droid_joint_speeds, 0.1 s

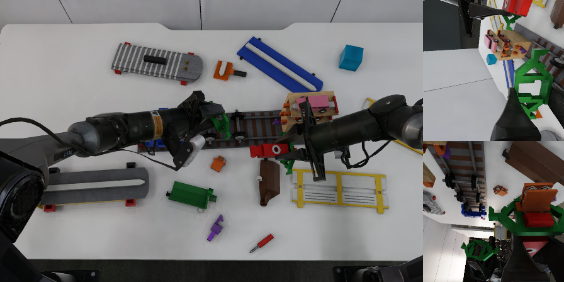R joints -1 100 -47 59 61 42, 272 -145 159, -1 77 -64, -99 -8 -9, 26. L joints -25 109 -51 67 -42 51, 343 -2 180, 33 -84 -43, -21 38 -90, 41. Camera 11 5 845, 38 0 -92, -2 -100 -1

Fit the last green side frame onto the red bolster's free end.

[0.00, 0.00, 0.00, 0.00, 0.00, 0.00, 1.00, -0.19, -0.05, 0.14, 0.21, -0.34, 0.32, 1.00]
